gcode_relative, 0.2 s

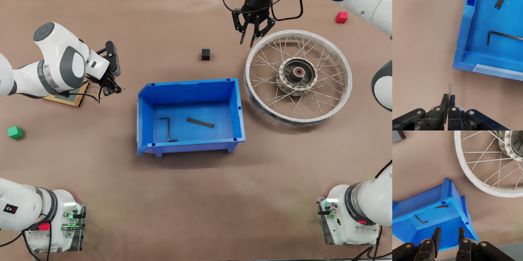R 486 -161 312, -44 15 -88, -35 -94 2, 26. L 418 303 126, -2 -27 -96, -97 -24 9, 2. Camera -81 4 1065, 33 1 -94, -1 -100 -1

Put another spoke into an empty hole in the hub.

T1 G91 G1 X0.9 Y30.9 Z11.4 A0.1 B0.5 C-7.8 S25.9
T2 G91 G1 X0.6 Y-11.2 Z32.2 A-5.3 B6.7 C13.3 S0.0
